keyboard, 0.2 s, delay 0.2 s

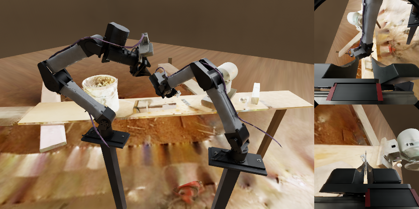R 122 501 955, 48 30 83, 75 -64 -20, 5. L -36 255 706, 86 38 35, 5 61 -79, 43. Camera 586, 0 53 85, 100 0 0

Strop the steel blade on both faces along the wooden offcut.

R> d51 f7 w16 e8 j1 x5
